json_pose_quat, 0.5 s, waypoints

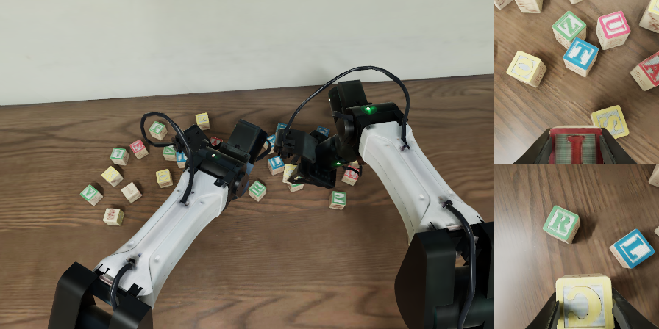R 471 -124 94, 8 53 -84, 97 -25 -6, 30. L 489 73 93, 50 38 -78, 57 -82 -3, 29. Camera 168 -15 749, 45 -2 -89, -7 -100 -1
{"right": {"position": [0.471, -0.124, 0.094], "rotation": [0.192, -0.763, -0.583, -0.202], "gripper": 0.030}, "left": {"position": [0.489, 0.073, 0.093], "rotation": [0.114, -0.902, -0.277, -0.310], "gripper": 0.029}}

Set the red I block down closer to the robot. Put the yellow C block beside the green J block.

{"right": {"position": [0.368, -0.229, 0.090], "rotation": [0.208, -0.676, -0.673, -0.217], "gripper": 0.015}, "left": {"position": [0.361, -0.061, 0.087], "rotation": [0.007, -0.944, 0.013, -0.328], "gripper": 0.015}}
